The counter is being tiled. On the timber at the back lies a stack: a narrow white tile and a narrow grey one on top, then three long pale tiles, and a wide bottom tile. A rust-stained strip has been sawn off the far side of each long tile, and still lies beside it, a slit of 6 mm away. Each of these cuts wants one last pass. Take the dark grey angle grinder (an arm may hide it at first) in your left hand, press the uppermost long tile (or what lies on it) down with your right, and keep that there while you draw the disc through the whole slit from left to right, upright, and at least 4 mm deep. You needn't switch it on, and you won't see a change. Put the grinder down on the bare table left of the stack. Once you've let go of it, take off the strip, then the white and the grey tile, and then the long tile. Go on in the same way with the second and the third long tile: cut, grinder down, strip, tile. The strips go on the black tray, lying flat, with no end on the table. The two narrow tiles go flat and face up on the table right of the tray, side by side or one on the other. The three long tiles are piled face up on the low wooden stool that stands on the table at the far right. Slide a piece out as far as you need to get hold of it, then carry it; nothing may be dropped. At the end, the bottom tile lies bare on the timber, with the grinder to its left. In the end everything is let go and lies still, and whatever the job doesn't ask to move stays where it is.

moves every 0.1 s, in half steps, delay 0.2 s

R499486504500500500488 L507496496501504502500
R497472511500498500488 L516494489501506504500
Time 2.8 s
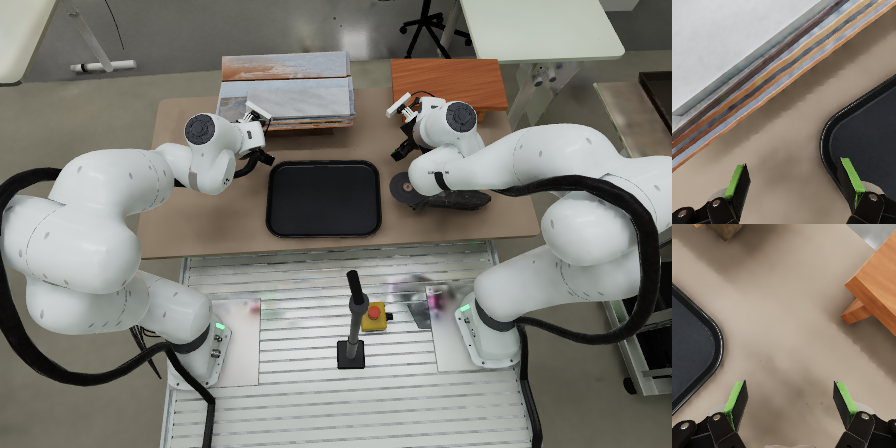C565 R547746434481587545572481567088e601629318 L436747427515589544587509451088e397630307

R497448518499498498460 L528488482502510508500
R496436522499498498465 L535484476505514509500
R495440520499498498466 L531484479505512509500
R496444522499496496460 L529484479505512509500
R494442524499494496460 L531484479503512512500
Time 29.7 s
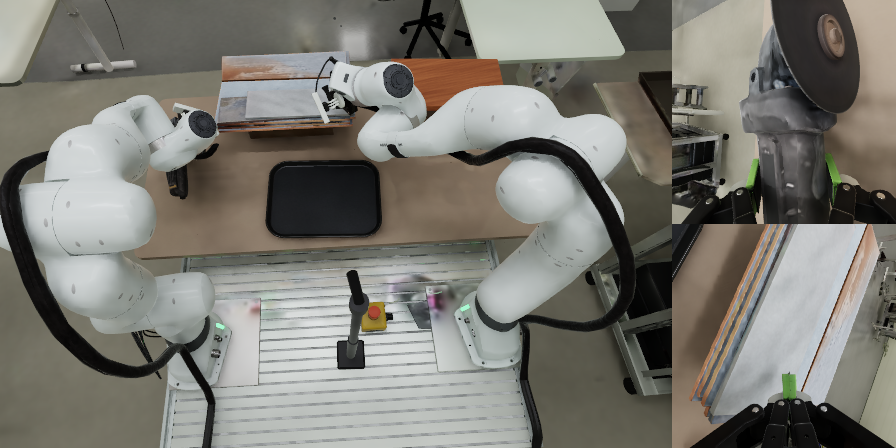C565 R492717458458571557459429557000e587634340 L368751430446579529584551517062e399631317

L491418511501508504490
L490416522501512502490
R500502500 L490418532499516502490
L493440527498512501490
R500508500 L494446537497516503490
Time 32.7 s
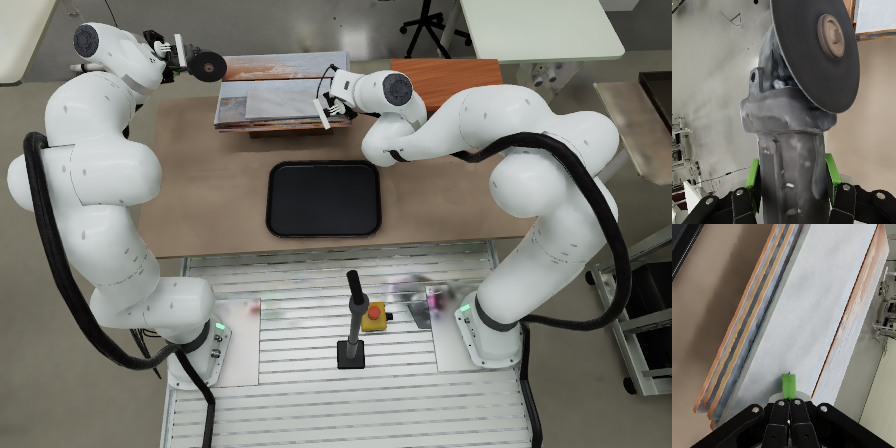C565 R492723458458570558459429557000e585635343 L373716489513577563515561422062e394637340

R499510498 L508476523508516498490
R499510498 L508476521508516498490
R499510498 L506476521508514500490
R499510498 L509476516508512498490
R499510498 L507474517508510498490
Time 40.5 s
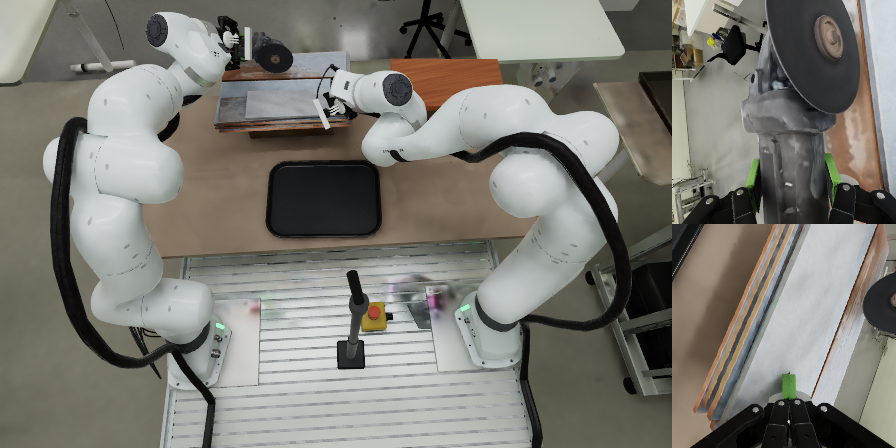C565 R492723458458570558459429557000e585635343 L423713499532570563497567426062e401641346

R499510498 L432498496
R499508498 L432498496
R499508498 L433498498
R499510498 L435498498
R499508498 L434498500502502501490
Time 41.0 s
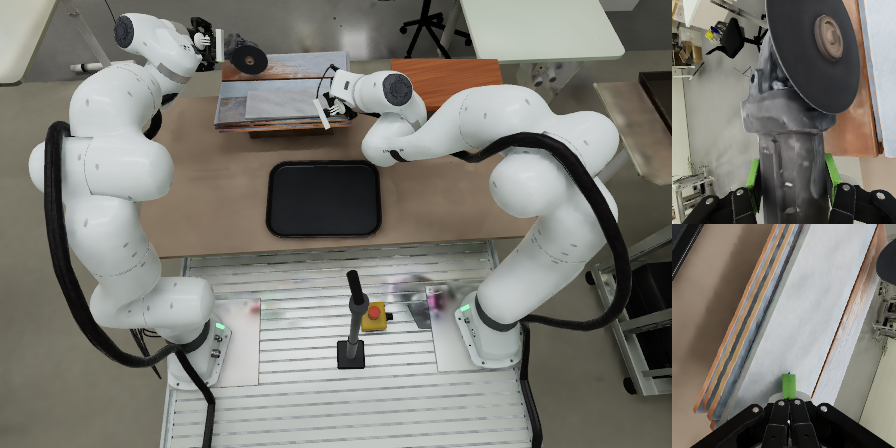C565 R492723458458570558459429557000e585635343 L405713499532571563497568426062e397640346

R499508498 L432498501
R499508498 L438498501
R499510498 L450498500
R499510498 L461498501
R499508498 L482500501
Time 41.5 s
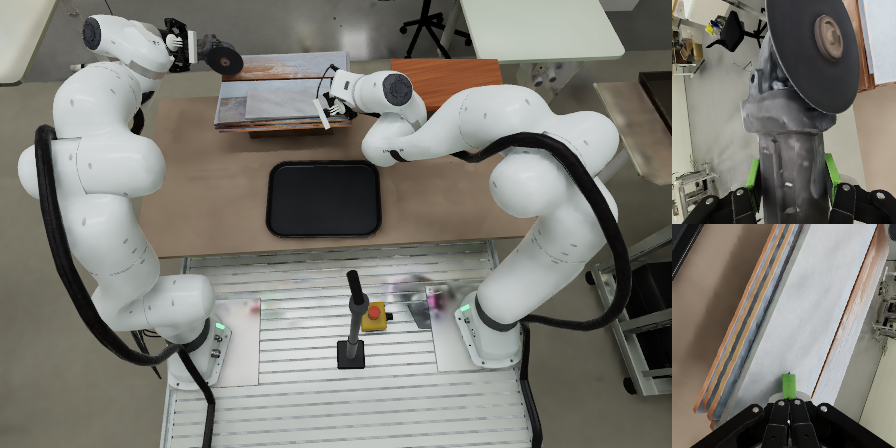C565 R492723458458570558459429557000e585635343 L387713498532570564496568427062e393641346

R499508498 L486504502
R499510498 L486506502
R499508498 L480508502
R499508498 L480506502
R499510498 L488504501
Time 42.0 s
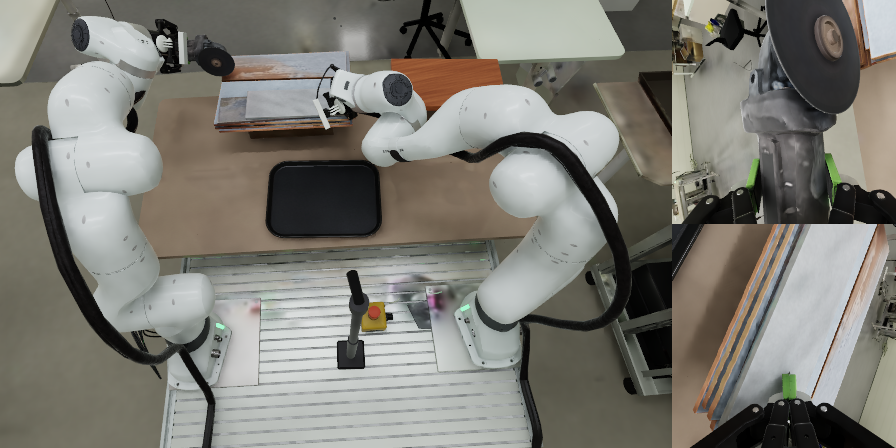C565 R492723458458570558459429557000e585635343 L381714498532570564496568427062e391641347

R499510498 L490502501
R499508498 L488504501
R499508498 L485504500
R499510498 L492502502e486502502
R499510498 Le487500499
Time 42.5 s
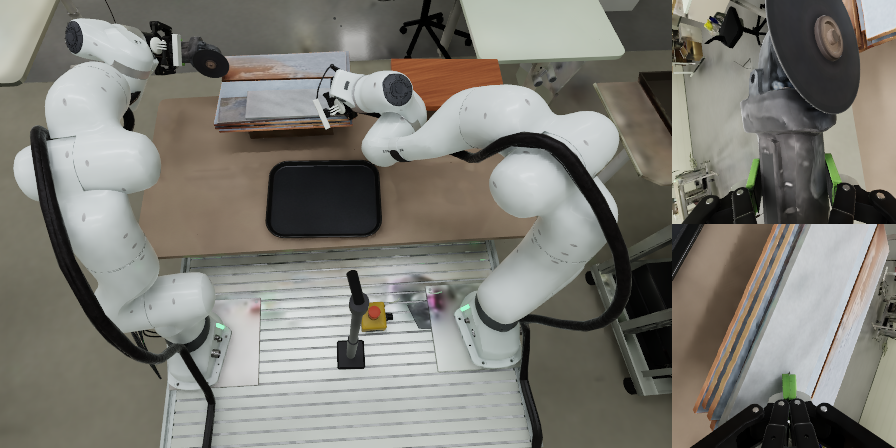C565 R492723458458570558459429557000e585635343 L377715498532570564496568427062e390642348

R499508498
R499508498
R499508498
R499508498
R499508498
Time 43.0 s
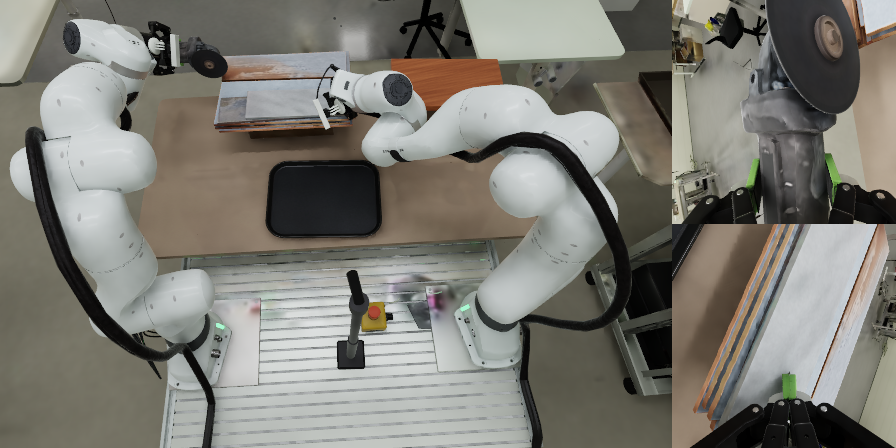C565 R492723458458570558459429557000e585635343 L376715498532570564496568427062e388642348

R499508498
R499508498
R499510498
R499510498
R499508498
R499508498
R499508498
R499510498 L497504497502500501490
R499510498 L496508495
R499508498 L496516493506500500490
R499508498 L498518492506500498490
R499508498 L503516495
R499510498 L507514496
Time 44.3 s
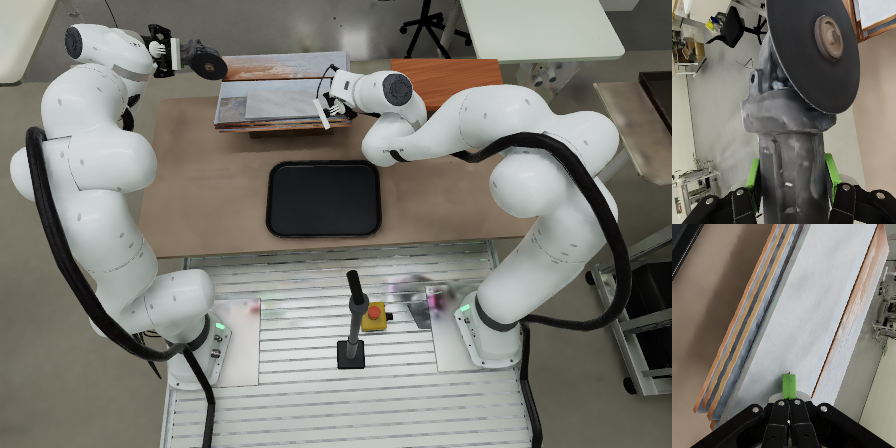C565 R492723458458570558459429557000e585635343 L376717498532569565495570429062e389642348

R499508498 L521506500
R499508498 L529504500
R499510498 L537500500
R499508498 L539498499
R499508498 L553500497
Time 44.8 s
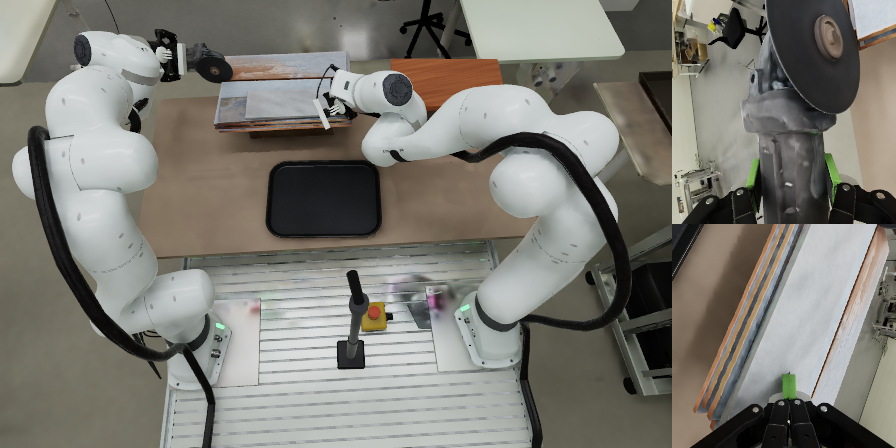C565 R492723458458570558459429557000e585635343 L379720498532568566495570429062e389642348

R499510498 L568502497
R499508498 L551502496
R499510498 L548502495e500496494
R499510498 L549500497e500496494
R499508498 L570500497
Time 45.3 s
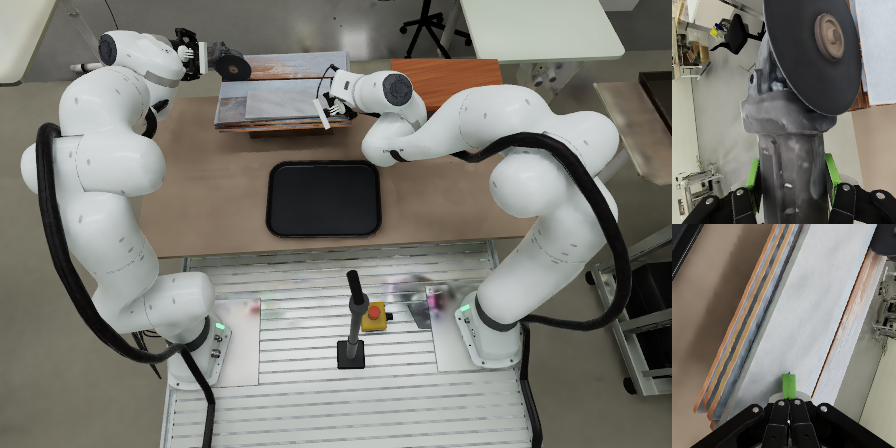C565 R492723458458570558459429557000e585635343 L393720498532568566496571430062e393641347

R499510498 L551500498
R499510498 L543500498
R499508498 L547502497
R499508498 L575500500
R499510498 L556502499
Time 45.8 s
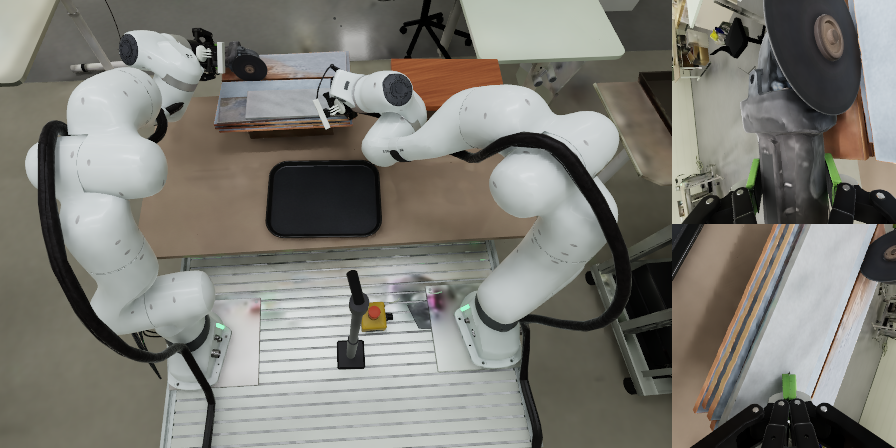C565 R492723458458570558459429557000e585635343 L407720499532568566496571429062e395641347

R499510498 L543504498
R499508498 L541504499
R499508498 L571500501
R499508498 L560502500
R499510498 L550506500
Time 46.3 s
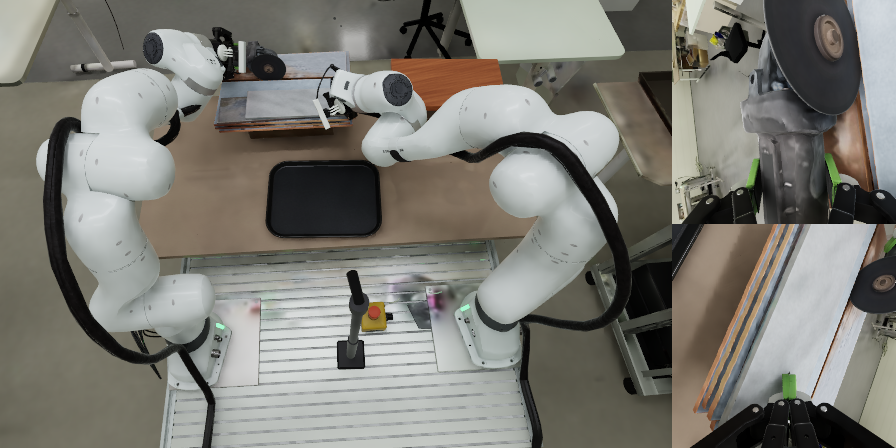C565 R492723458458570558459429557000e585635343 L422719499532568566496571429062e398642348

R499508498 L546504501
R499508498 L571502503
R499508498 L558502500
R499510498 L548502501
R499508498 L548502501
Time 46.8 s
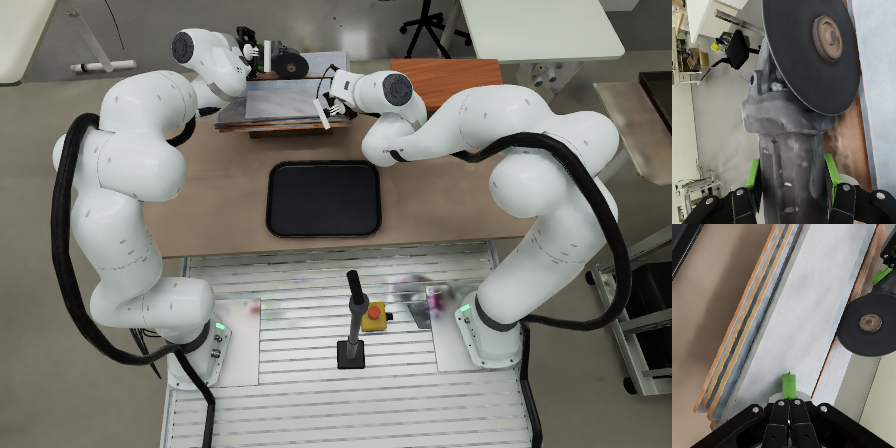C565 R492723458458570558459429557000e585635343 L439720499533568566496571429062e403643350

R499508498 L573502502
R499508498 L559502502
R499508498 L546504501
R499508498 L546504501
R499508498 L573502502
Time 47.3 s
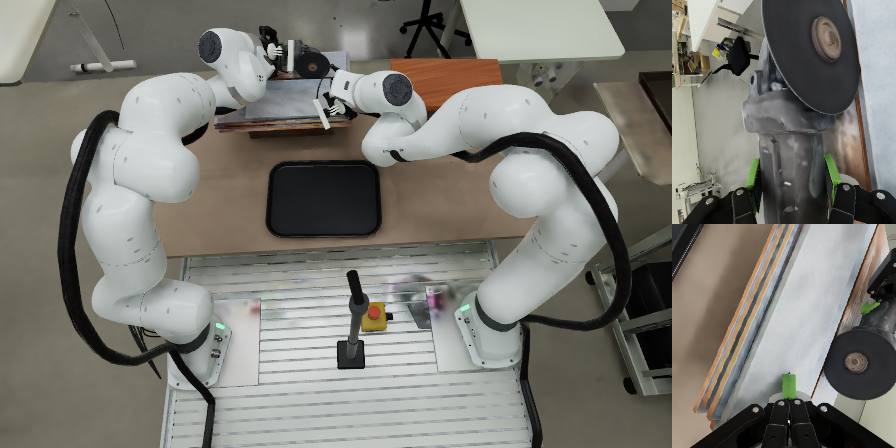C565 R492723458458570558459429557000e585635343 L453720499533568566496571429062e408645351

R499508498 L556504501
R499508498 L546504500
R499508498 L544504500
R499508498 L548502501
R499508498 L550502500
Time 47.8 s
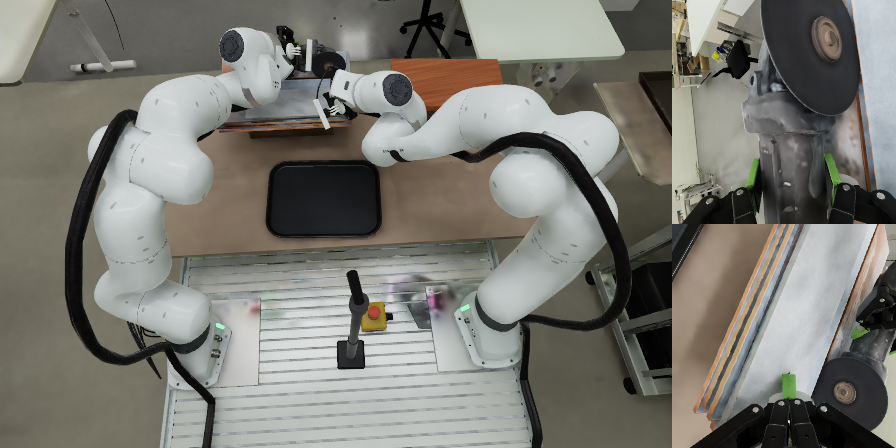C565 R492723458458570558459429557000e585635343 L466720500532568566496570429062e414648353

R500508500 L532504501
R500508500 L530502502
R500508500 L529502500
R500508500 L521502500
R500508500 L515500500
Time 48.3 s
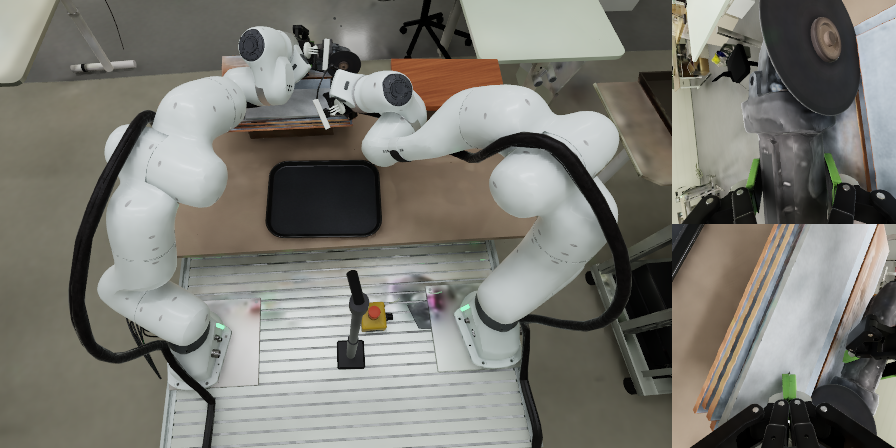C565 R492723458458570558459429557000e585635343 L477720500532568566496570429062e419650354

R500508500 L515500500
R500508500 L515500500
R500508500 L515502502
R500508500 L513502501
R500508500 L509502502
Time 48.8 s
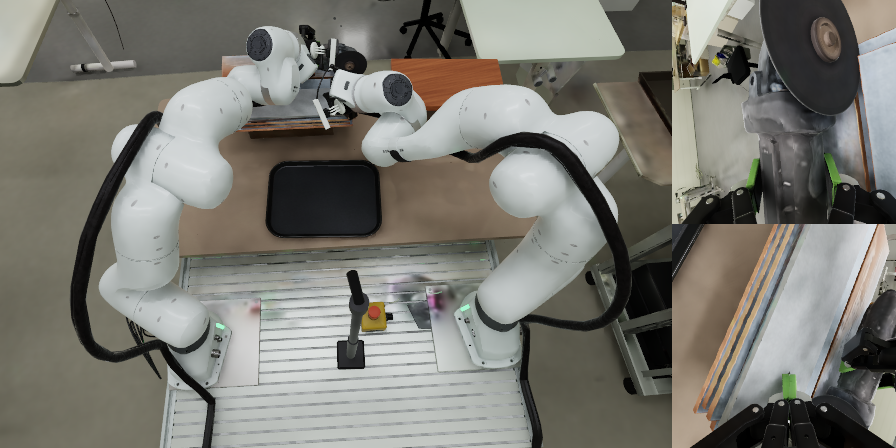C565 R492723458458570558459429557000e585635343 L481720500532568566496570429062e421651354

R500508500 L502500501
R500508500
R500508500
R500508500
R500508500
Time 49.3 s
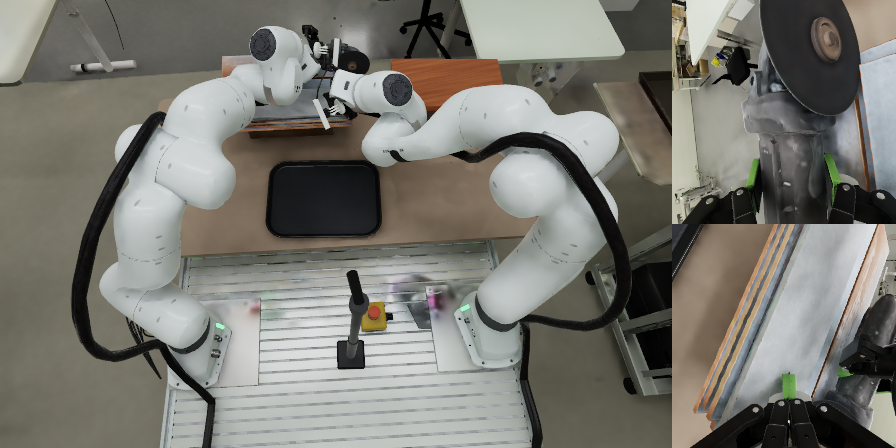C565 R492723458458570558459429557000e585635343 L482720500532568566496570429062e422652354

R500508500
R500508500
R500508500
R500508500
R500508500
R500508500
R500508500
R500508500
R500508500
R500508500 L502494499
R500508500 L504488499
R500508500 L506472498
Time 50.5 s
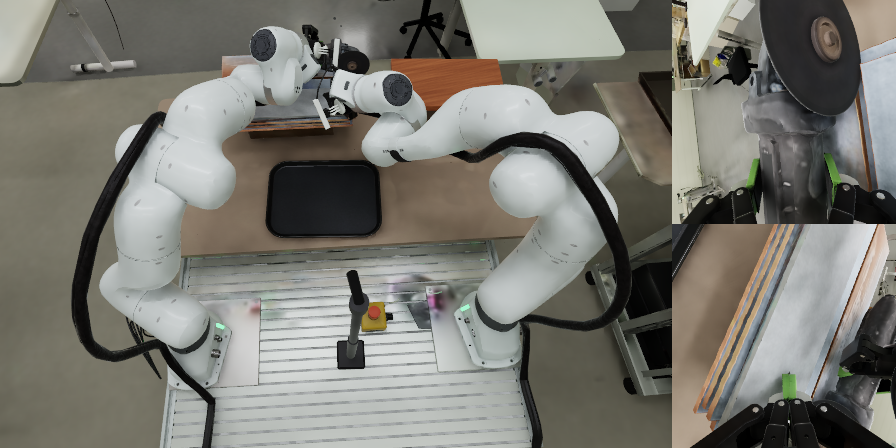C565 R492723458458570558459429557000e585635343 L482720500532568566496571429062e422652354

R500508500 L508456500
R500508500 L489452499
R500508500 L468460499
R500508500 L441474498
R500508500 L434480494499498498490
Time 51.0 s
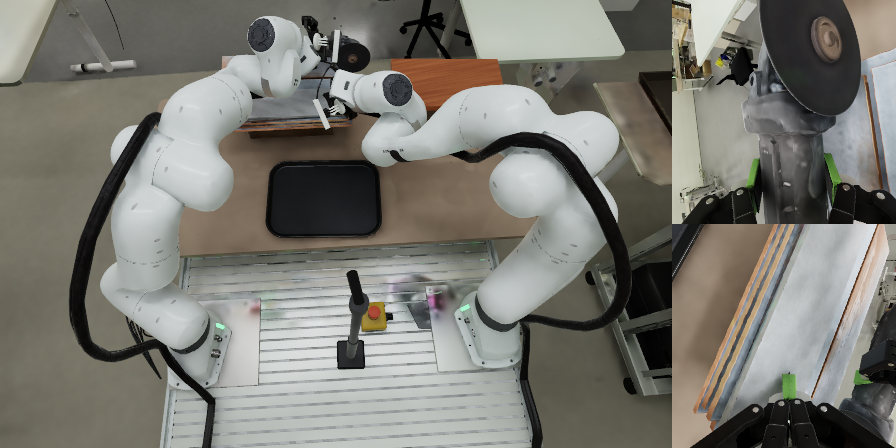C565 R492723458458570558459429557000e585635343 L483713500532568566495571430062e422650352

R500508500 L437482491
R502508499 L442484492499496498490
R502506499 L438486493
R502506499 L436490493499496498490
R510486499 L433490492501496498490
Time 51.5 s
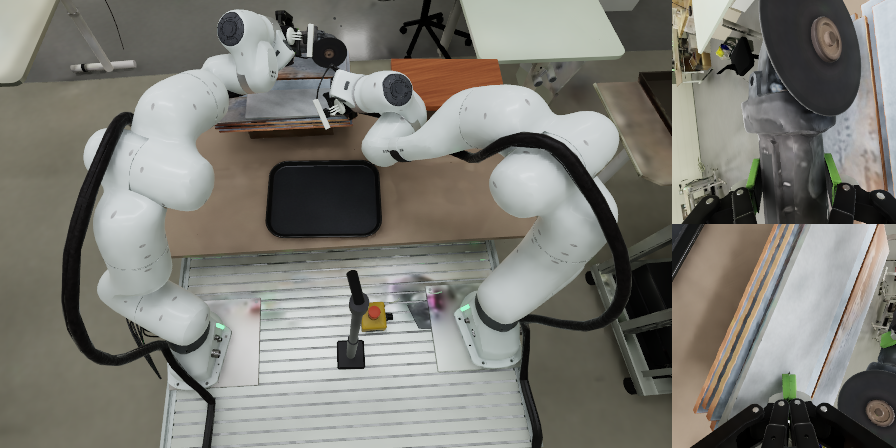C565 R492723458458570558459429557000e586635342 L463708500530568567497571429062e414644348

R520468498498502499500 L438490493501496498490
R527450499499504498500 L440488492501496496490
R524466520498512499500 L438488493499496496490
R524494547493522498500 L436488493499496498490
R523504568495524497500 L438488493499496498490
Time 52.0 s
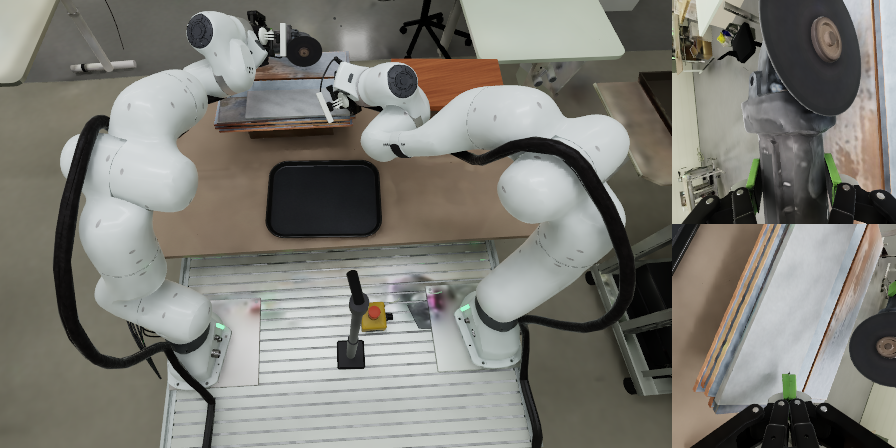C565 R496717459460571558460430559000e587634340 L445707498527568568501571429062e408641344

R517500568495526497500 L440488492499496498490
R516502562493526498500 L440488492499496496490
R518504570493528496500 L440488492501496496490
R519506574495528497500 L438488493501496498490
R518504570495526497500 L441490490499494498490
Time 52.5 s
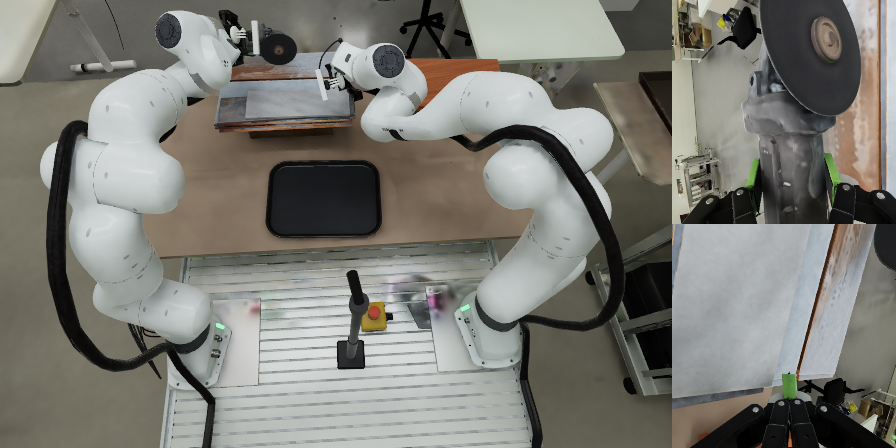C565 R502720474475576560474435571000e584638348 L426705497524568569505571429062e404638341

R517504566495526497500 L442490487497492497490
R518504570493528496500 L447494474497484497490
R515504568493528496500 L450500464495478497490
R513500559493522498500 L459506451494470500490
R511498547496518499500 L461506449491466498490
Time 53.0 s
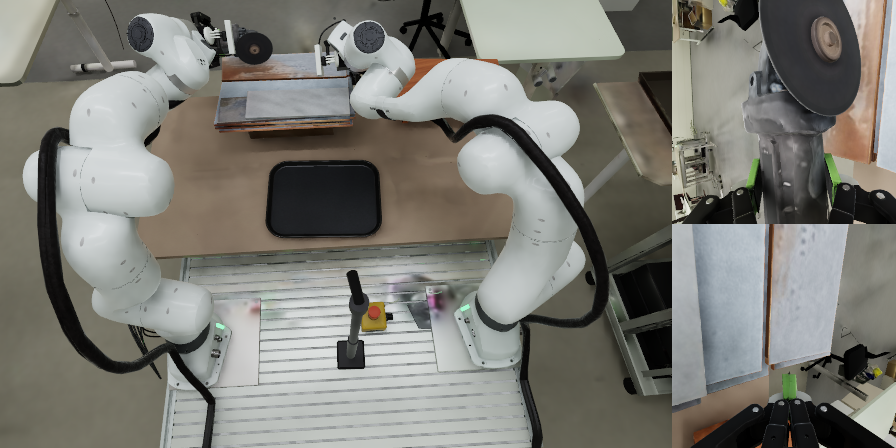C565 R507724492493580559491440580000e577645358 L408704493517569571513569429062e400636336

R507494523498510501500 L456504448494464500490
R501492510 L454506447492466500490
R498490501 L452506447492466500490
R500490500 L454506447491466498490
R500492500 L454504449494464500490
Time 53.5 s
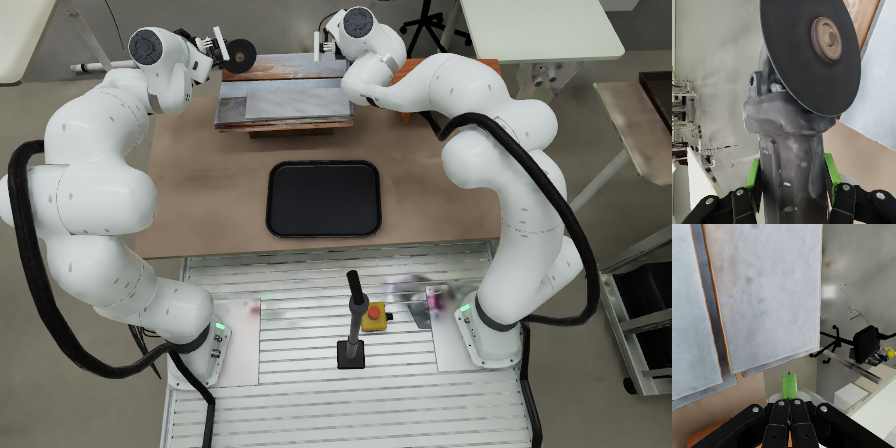C565 R509725500500582557499443582000e573652365 L398707481499573568533565431062e397633327

R502492499 L454506449494464500490
R502492499 L452506449492466502490
R499492498 L452504449492466500490
L452504447492464500490
L454504447492466502490
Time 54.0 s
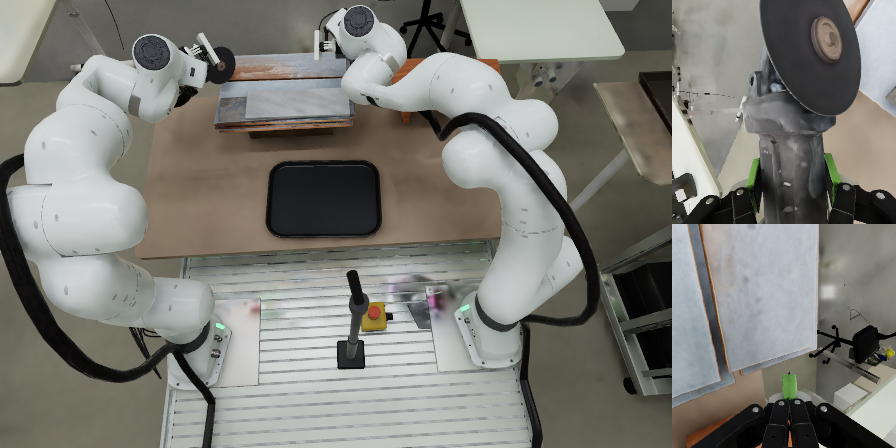C565 R509725500500582557500443582000e573652365 L385711468479578559555559441062e396631318

L452506449492466502490
L452506447492466500490
L457512452496468501490
L464518454499470502490
L478538460507476502490
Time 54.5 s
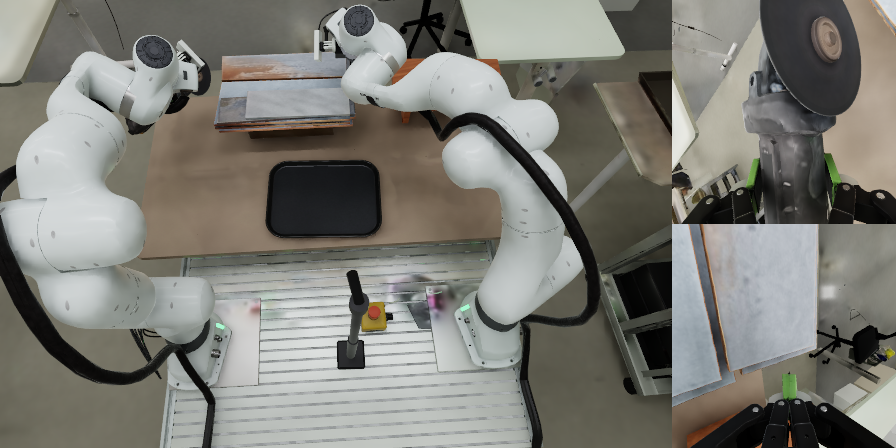C565 R509724500500582557500443582000e573651364 L371714453463583542573554459062e397630311

L486552465511478501490
L491552469513482502490
L491552469513482502490
L491548476516482504490
L492556473516484504490
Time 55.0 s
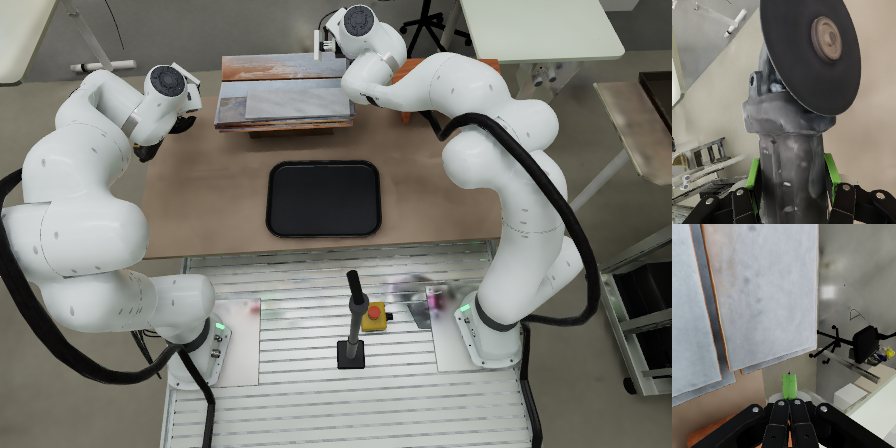C565 R509724500500582557500443582000e573651364 L367727443455580538580556479062e398630310

L490560472514484504490
L491556476516484504490
L490548478516484504490
L492526488509490504490
L493520498505496503490
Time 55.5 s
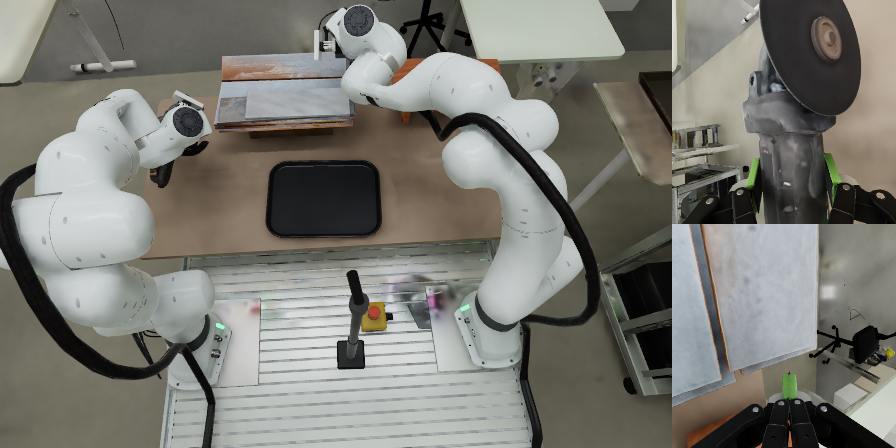C565 R509724500500582557500443582000e573651364 L366742436449576541582557496062e399630312

L492518502503496503490
L492526500
L494522502503496503490
L491508505505498503490
L491504505
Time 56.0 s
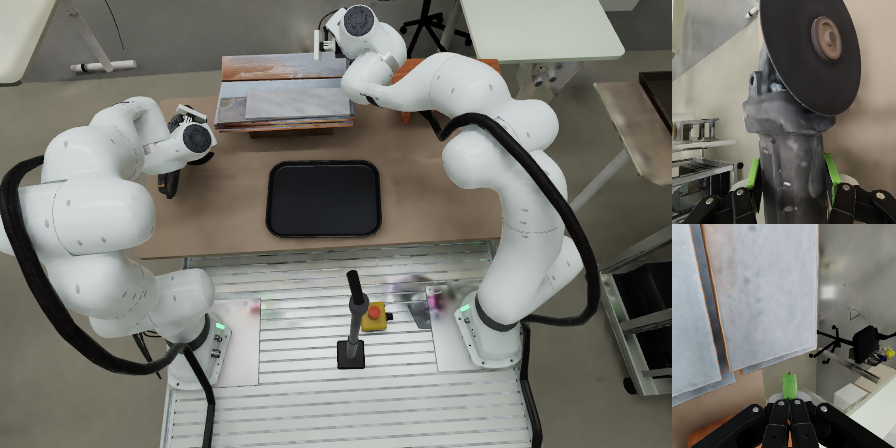C565 R509724500500582557500443582000e573651364 L366753433447574541582557503062e398631318

L492506502
L494506502
L493504504
L493504506
L493500506
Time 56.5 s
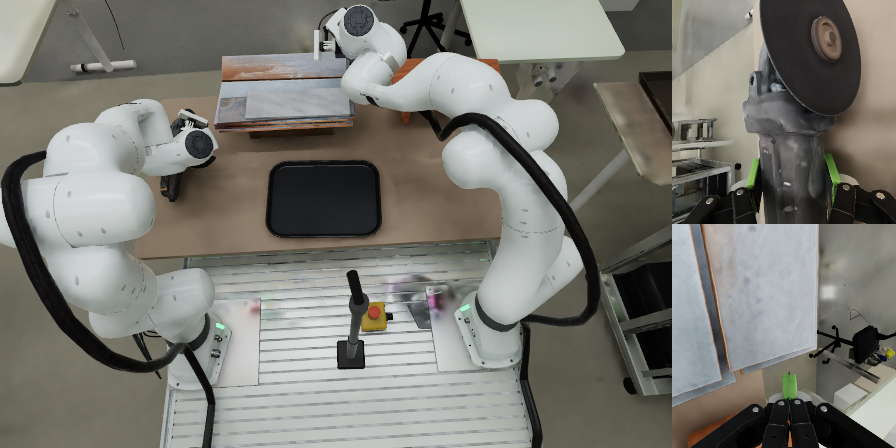C565 R509724500500582557500443582000e573651364 L366757433447574542582557504062e398631321

L493496504
L495492504
L497492503
L497492503
L495492504
L494494502
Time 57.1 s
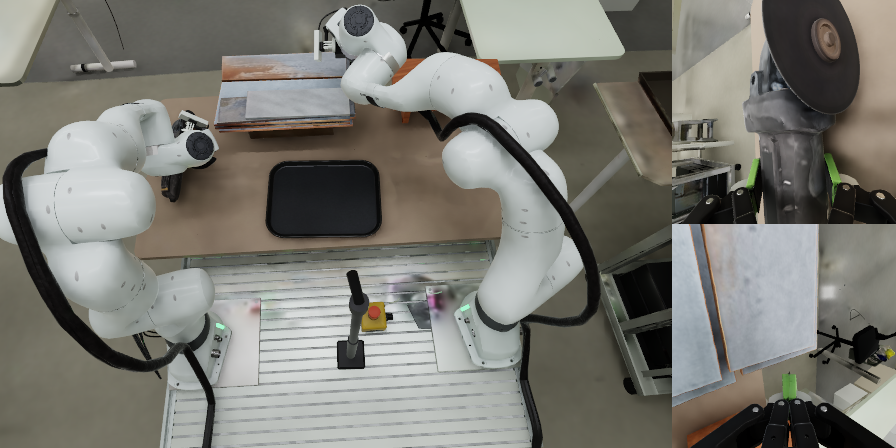C565 R509724500500582557500443582000e573651364 L366758433447573542582557504061e397632323

L496496501
hold
hold
hold
hold
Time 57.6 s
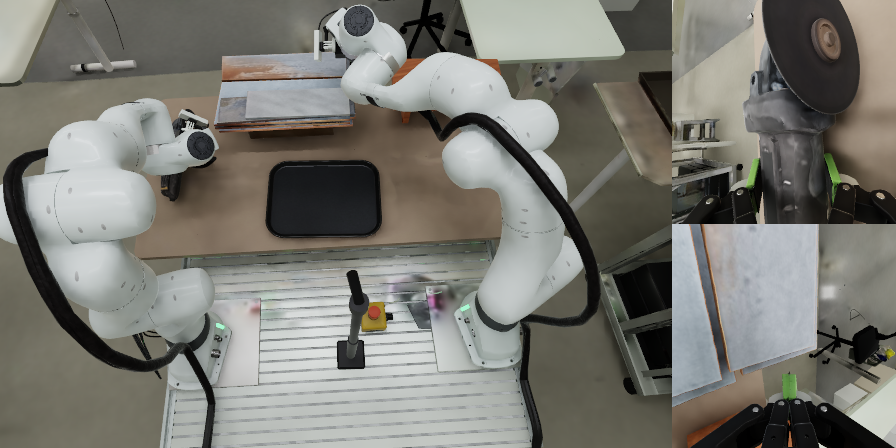C565 R509724500500582557500443582000e573651364 L365757433446573542581558505061e397632323

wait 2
L499504498
L499508498502500501490
L498512499
L498516501504502499490
L500514500501502498527
L502510499499502498527
L504506499499500498527
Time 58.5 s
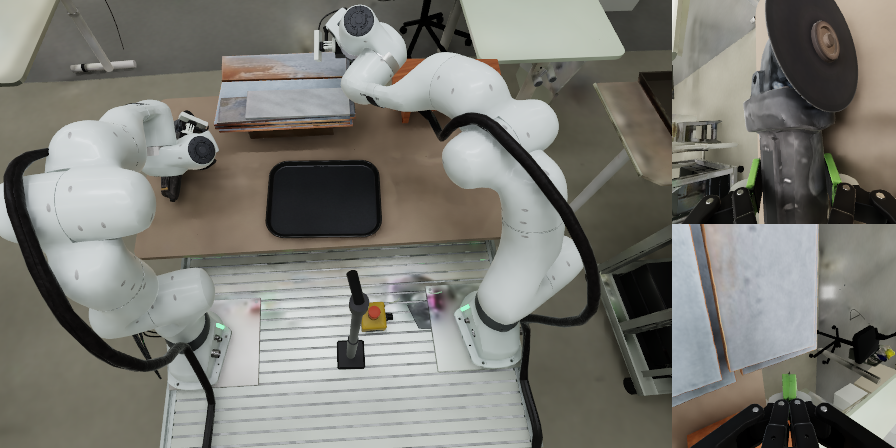C565 R509724500500582557500443582000e573651364 L364759433445571544581559505061e397632323

L506516492498500499520
L507524488495498497512
L507518490
L518486484
L530456475
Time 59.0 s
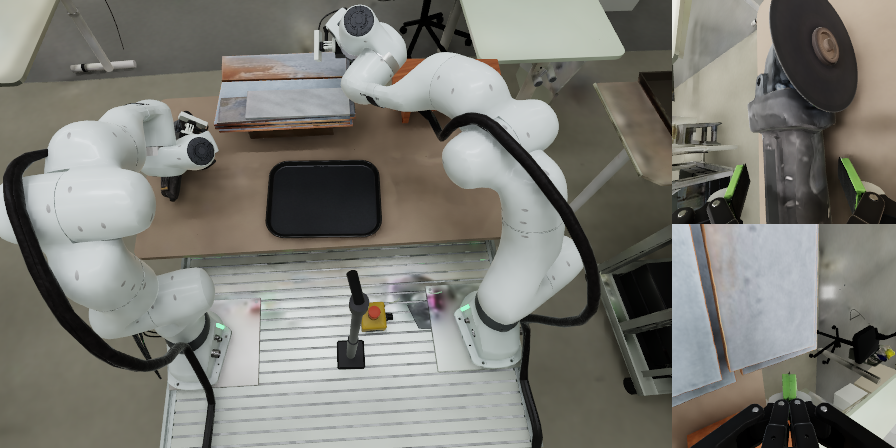C565 R509724500500582557500443582000e573651364 L364758434446571545581559506088e397632323

L527462471
L519462478497500497500
L516460489496500493500
L519446493498500492500
L510446499497502490500
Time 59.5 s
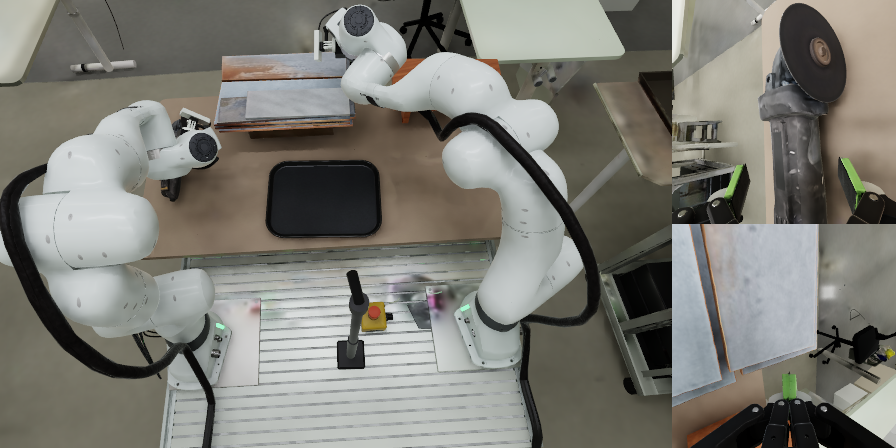C565 R509724500500582557500443582000e573651364 L370749430447572544582557505088e401630312

L501452512496502485500
L493446525496502485500
R500504500 L496444524496502485500
R500508500 L504446522495502483500
R501510502 L498450523495502483500
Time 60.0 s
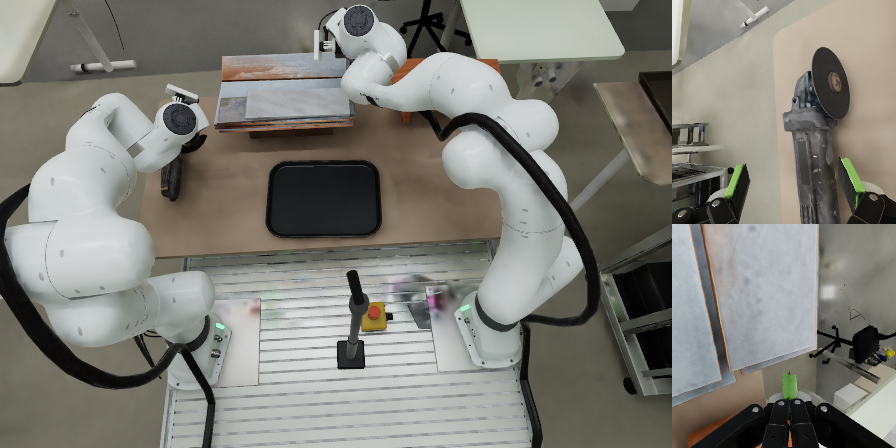C565 R509724500500582557500443582000e573651364 L370732434455577545587549504088e401630302

R501520502 L499462527495502476500
R501528502 L508470535496502470500
R494524502 L510484543494504464489
R490510503 L510498543493504462489
R486500502 L516510543493506460486
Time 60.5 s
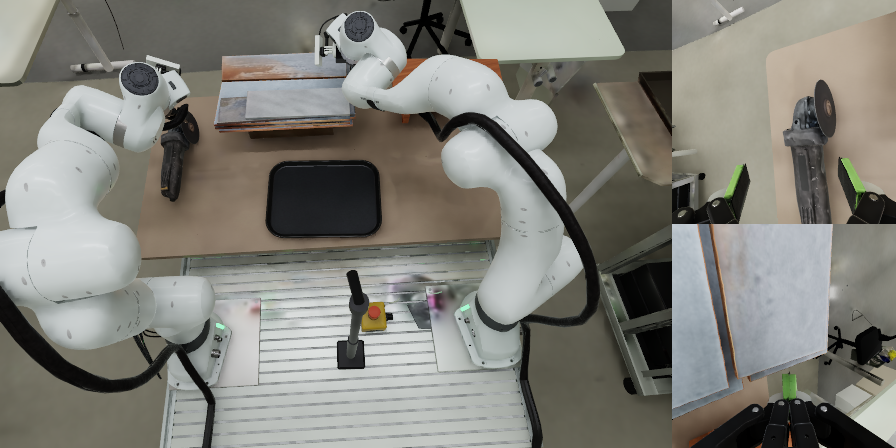C565 R509729499499582557499443582000e573652365 L371720441472586543595530502087e396630301

R486502502 L512506542493506460494
R487502504 L514504542493506460488
R487502504 L514504544495506460493
R482502501 L515506546495504460489
R475502501 L513504546495504460494
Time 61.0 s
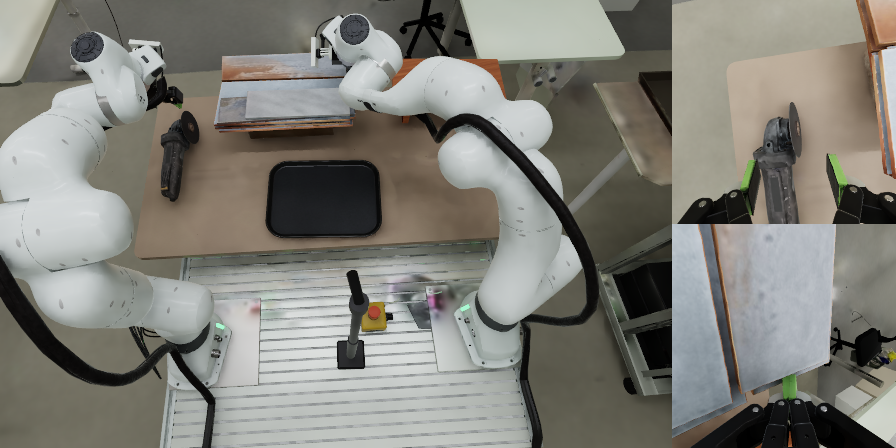C565 R506729499499582557499443582000e571653366 L374719452506592539600495498067e392630313

R469504500 L513502546495504462489
R470504502 L511502545495506462493
R470504502 L511504545495506462489
R469504500 L509504545495504460493
R468504499 L509504545495504462489
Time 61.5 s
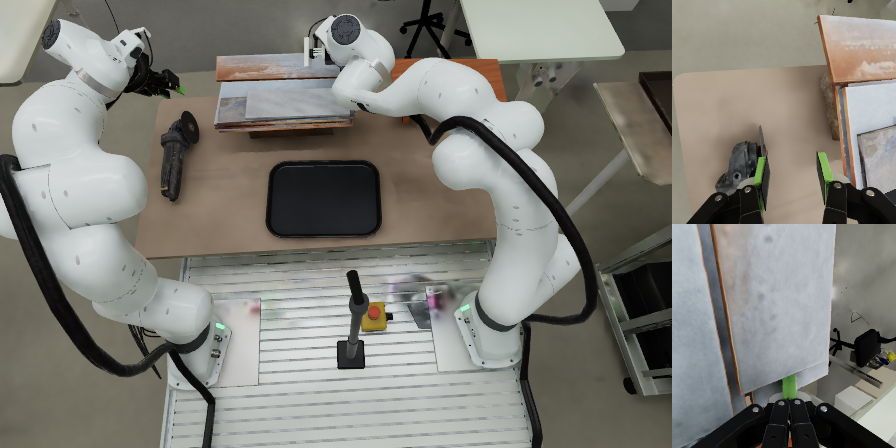C565 R502729500500582557499443582000e569655367 L378719462536586535593464495051e392633328

R468504499 L511502545495504462494
R473504499 L509502545495504462489
R477504500 L509504545495504462494
R485504500 L508510543495504460490
R489504499 L510512541495504460500
